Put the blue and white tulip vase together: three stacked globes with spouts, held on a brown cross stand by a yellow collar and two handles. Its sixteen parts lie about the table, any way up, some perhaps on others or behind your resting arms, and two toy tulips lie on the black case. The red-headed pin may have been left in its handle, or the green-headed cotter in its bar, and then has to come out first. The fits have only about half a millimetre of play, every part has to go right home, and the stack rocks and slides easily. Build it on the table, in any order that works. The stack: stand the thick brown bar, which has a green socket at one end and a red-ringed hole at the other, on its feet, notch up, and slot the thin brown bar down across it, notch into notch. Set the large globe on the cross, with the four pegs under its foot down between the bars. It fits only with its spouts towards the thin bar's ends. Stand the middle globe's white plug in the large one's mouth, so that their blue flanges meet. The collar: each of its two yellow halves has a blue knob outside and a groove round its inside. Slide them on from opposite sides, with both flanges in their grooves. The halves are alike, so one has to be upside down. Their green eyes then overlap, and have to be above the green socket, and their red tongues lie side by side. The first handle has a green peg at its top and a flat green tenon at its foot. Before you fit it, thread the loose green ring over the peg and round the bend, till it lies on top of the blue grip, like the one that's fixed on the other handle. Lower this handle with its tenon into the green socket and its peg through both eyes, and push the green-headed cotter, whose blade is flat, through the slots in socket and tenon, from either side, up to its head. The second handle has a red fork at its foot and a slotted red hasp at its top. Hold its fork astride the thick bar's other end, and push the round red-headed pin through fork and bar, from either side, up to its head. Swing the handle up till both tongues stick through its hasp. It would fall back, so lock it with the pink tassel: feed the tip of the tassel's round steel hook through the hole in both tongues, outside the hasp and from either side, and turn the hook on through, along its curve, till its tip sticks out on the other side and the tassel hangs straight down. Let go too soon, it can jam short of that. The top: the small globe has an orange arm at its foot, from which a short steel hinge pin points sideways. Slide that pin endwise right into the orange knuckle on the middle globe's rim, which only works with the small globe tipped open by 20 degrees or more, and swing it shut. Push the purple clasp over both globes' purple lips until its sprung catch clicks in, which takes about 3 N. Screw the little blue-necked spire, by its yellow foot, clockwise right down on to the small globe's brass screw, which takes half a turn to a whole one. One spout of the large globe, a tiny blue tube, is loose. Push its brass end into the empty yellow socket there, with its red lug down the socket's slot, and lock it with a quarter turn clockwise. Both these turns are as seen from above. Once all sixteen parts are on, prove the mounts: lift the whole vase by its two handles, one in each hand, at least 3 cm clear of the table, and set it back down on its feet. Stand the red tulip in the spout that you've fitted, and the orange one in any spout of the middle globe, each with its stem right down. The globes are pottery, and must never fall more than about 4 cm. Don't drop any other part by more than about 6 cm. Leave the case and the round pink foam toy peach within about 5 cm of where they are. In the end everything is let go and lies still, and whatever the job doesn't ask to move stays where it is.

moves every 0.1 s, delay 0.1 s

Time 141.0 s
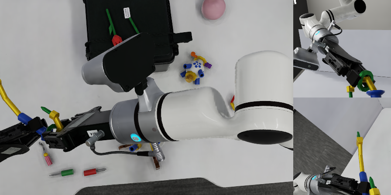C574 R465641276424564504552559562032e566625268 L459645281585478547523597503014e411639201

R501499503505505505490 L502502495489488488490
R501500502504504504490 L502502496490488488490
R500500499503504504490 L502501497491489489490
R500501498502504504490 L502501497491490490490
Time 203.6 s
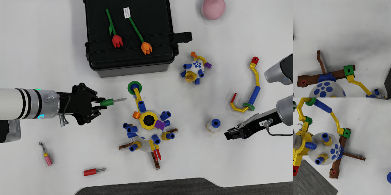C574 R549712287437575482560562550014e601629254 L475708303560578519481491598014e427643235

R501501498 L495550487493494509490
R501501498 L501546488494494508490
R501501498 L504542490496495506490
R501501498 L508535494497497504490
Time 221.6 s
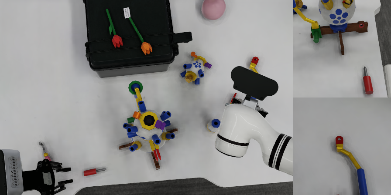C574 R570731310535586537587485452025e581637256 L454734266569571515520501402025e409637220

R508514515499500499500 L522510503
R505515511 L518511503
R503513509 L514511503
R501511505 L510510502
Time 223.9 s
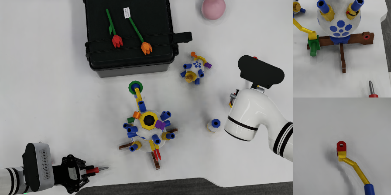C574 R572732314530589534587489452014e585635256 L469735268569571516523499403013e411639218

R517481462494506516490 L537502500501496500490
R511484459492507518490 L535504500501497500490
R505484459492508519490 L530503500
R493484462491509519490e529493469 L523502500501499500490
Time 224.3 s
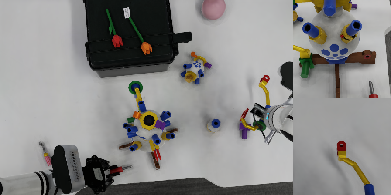C574 R575724299508597523583506445014e606630247 L483736268567571520528500404013e413641216

R486486463490509519490e520497472 L519501501501498500490e508507497
R477489464490509519490 L510501501e506505497
R475489466491509519490 L504500501
R472488471492508520490
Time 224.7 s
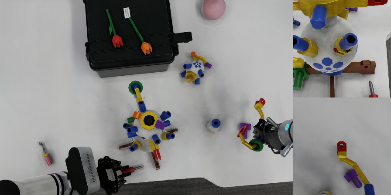C574 R568718285483598509572519433014e615628237 L489736269567571521530500404013e415642215

R470489472492508521490
R468490474493508521490
R467491475493507521490
R462491476492506521490
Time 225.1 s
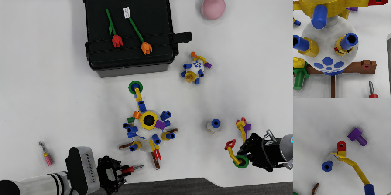C574 R555713274455589502558531425014e617629228 L489736269567571521530501405013e415642215

R458491478492506520490
R454491481492506519490e483521485
R451492484492505519490e479523487
R448492483492503519490
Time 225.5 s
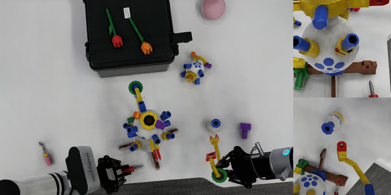C574 R539709266433574497543535417014e614635221 L489736269567571521530501405013e415642215

R447492485493502519490
R452493487493502517490
R456494488492502515490
R464498492491501511490
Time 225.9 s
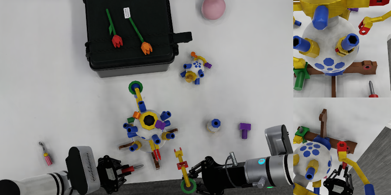C574 R521707260418556493532535412014e606643219 L489736269567571521530501405013e415642215

R469501495490500508490
R481504501492500504490
R490507502493499501490
R496505502496499499490
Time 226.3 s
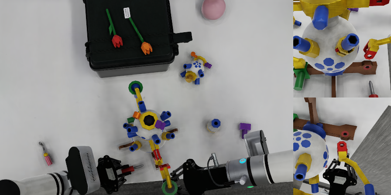C574 R512707258413548488528528408014e599646222 L489736269567571521530501405013e415642215

R497500501
R498499499
R498500499
R498500499
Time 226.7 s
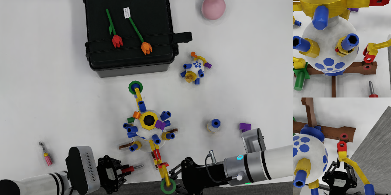C574 R511709259414548486529524407014e598646225 L489736269567571521530501405013e415642215

R498500499
R498500499
R498500499
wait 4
R501500499500498499490
R501501499500496499490
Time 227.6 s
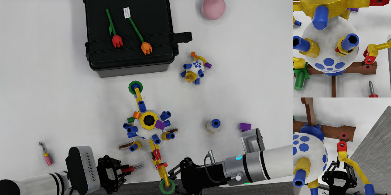C574 R511709259414548485530524408014e598646226 L489736269567571521530501405013e415642215

R502504500
R501506501
R500505500
R499505500
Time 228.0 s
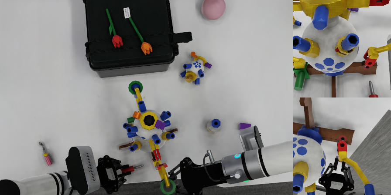C574 R511711259415549482533524409014e597646228 L489736269567571521530501405013e415642215

R500506501
R499505501
R499505501
R499506501
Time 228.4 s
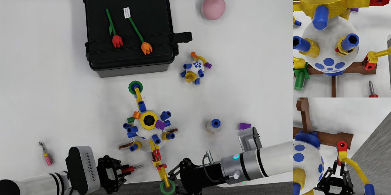C574 R511713258415549482533524409014e596647229 L489736269567571521530501405013e415642215

R500503501
hold
R500498501
hold
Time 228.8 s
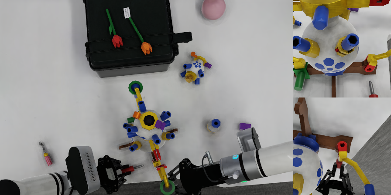C574 R511715259415549482533524409014e595647229 L489736269567571521530501405013e415642215

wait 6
L505500501
R500500500501501500490 L509501502500501501490
L512500502
L511500502
L507500501
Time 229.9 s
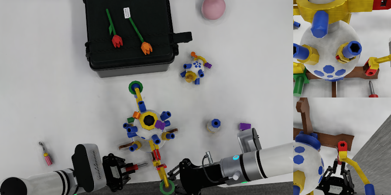C574 R511714259414549484532525409014e595647228 L492736270566572521530501404013e416643217

L502500499
L503500500
L505500500
L508500501
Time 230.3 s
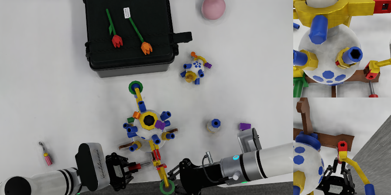C574 R511714259414549484532525409014e595647228 L494736271566572521530501404013e417643218

L508500501
L508500501
L509499501
L510498501
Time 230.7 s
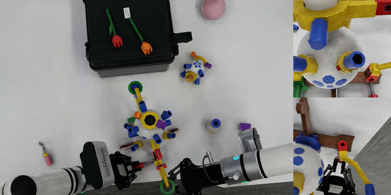C574 R511715259415550484532525409014e595647228 L496737271566572521529501404013e418643220

L511498501
L512497501
L512497502
L513497502
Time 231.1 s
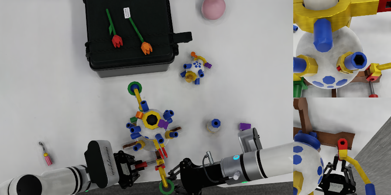C574 R511715259415550484532525409014e595647228 L498737272565573521529501404013e419644221

L514496502
L512495501
L510494501
L510494501
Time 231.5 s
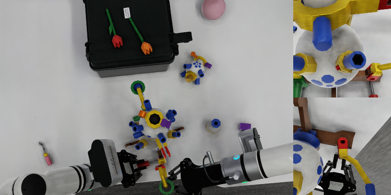C574 R511715259415550484532525408014e595647228 L499738272565573521529501404013e419644222

L510494501
L508495500
L507495499
L507495499
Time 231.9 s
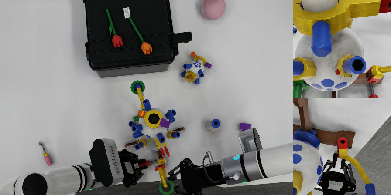C574 R511714259415549484532525408014e595647228 L500738273565573521529501404013e420644223

L507495500
L507495500
L507495500
L507495500
L507496500
L506496499
L506496499
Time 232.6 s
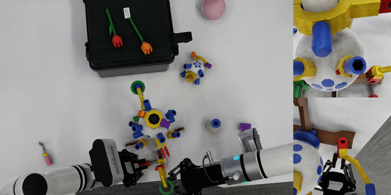C574 R511715259415549484532525408014e595647228 L500738273565573521529502404013e420644223

L506496499
L503498500500500499490
L500500500500500500490
L497500499
L494500498
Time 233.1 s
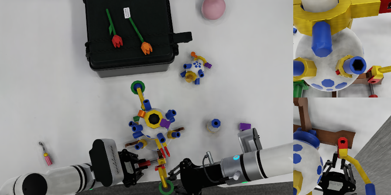C574 R511715259415549484532525408014e595647228 L500738273565573521529502404013e420644223

L491500497
L490501497
L492502497
L495502498
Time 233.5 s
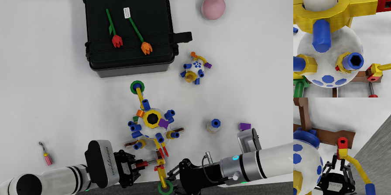C574 R511714259414549484532525408014e595647228 L498737272566572521529502404013e419644221

L496502498
L497502498
L497502498
L497502498
L497503498
L496503498
L497503498
L497502498
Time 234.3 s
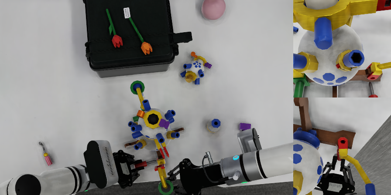C574 R511714259415549484532525408014e595647228 L497737272566572521529502404013e418644221

L497502498
L497502498
L497502498
L497503498
L498502499
L498502499
L498501499
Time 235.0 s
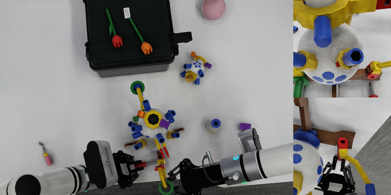C574 R511714259415549484532525409014e595647228 L497737272566572521529502404013e418644221

L498501499
R503500501499500504490 L499501499500500498490
R507499502498500508490 L499500499500501496490
R503498502498501505490 L500500497499500495490
R498499500 L501500497499500494490
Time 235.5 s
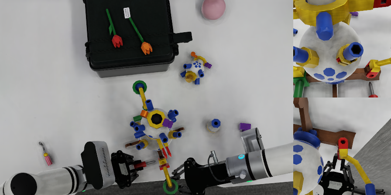C574 R513714259412544483531526408014e594647231 L497737272568570521528502404013e420645219

R498500500 L500501497499500496490
hold
L503500500
L505501500
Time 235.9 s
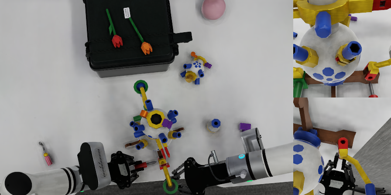C574 R513714259412544483530526408014e594647231 L497737272572567521528500404013e422646218

L506501501
L506501501
L507500501
L509498501
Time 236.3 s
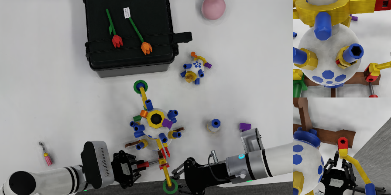C574 R513714259412544483530526408014e594647231 L499737272571567521528500404013e423646219

L511498501
L512497501
L512496501
L513496501
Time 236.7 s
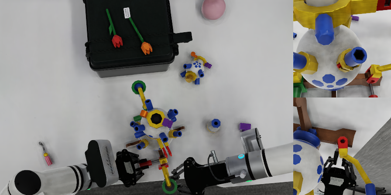C574 R513714259412544483530526408014e594647231 L501738273570568521528501404013e423647220

L514496501
L515495501
L513495500
L511494499
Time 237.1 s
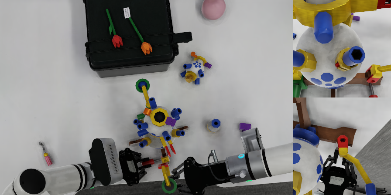C574 R513714260412544484530526408014e594647231 L502738274570568521528501404013e424647221

R499499498 L510494499
R499499498 L510494499
Re502498504 L510494499
Re502498504 L510494499
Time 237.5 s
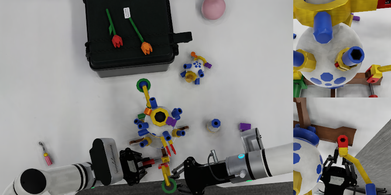C574 R513714260412544484529526408014e594647231 L502738274570568521528501404013e424647221

L510494499
L510494499
L510494499
L510494499
L510494499
L510494499
L510494499
L504497499500500499490
L499501500500500500490
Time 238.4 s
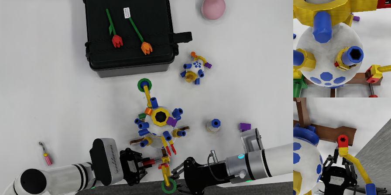C574 R513714259412544484529525408014e594647231 L502738274570568521528501404013e424647221

L497501499
L495500498
L493500498
L491501498
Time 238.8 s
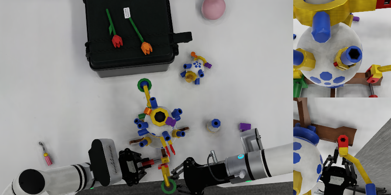C574 R513714259412544484530526408014e594647231 L502738274570568521528501404013e424647221

L493502498
L496502498
L498501499
L498501499
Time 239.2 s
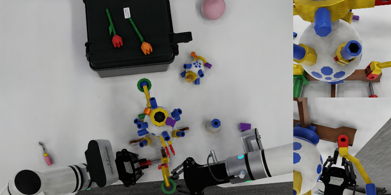C574 R513714259412544483530526408014e594646232 L500738273570568521528501404013e424647220

L498501499
L499501499
L499501499
L499501499
L499501499
L499501499
L499501499
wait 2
R503500501498500504490 L498499500500502498490
R506500502497501508490 L498497500501503495490
R502499503497502506490 L500495502501503494490
R498500502 L502495500500503494490
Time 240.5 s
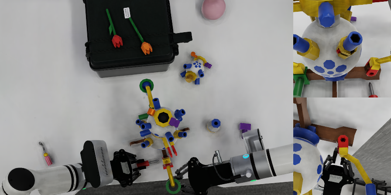C574 R515714259409538482528526408014e592646235 L499738273573565519525501403013e425647220

R498501501 L502496501500502496490
L502497502
L505498502
L507498503
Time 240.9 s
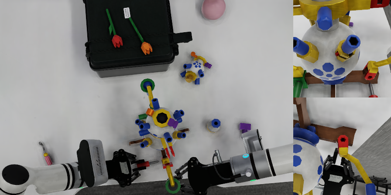C574 R514714259409537482528525407014e591646237 L499737272576562518522500403013e426647222

L509499503
L509499503
L510498502
L511496502
